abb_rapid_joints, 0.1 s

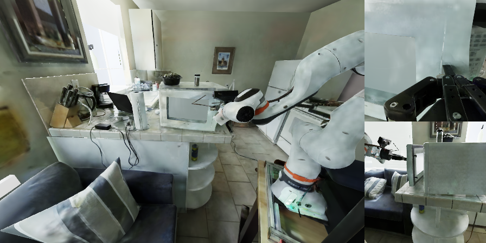R joints 12 -28 -6 -157 -100 118 -55, 474 -140 523, 56 -80 -22, -82 -58 1, 0. Camera 269 670 775, 46 -79 -41, -86 -51 1
MoveAbsJ [12.0,-28.4,-6.0,-156.9,-100.0,118.4,-54.6], vmax, fine, tool0;
g_MoveTo 0.0;

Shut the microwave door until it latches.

MoveAbsJ [8.1,-22.9,-12.8,-152.6,-111.7,125.7,-50.0], vmax, fine, tool0;
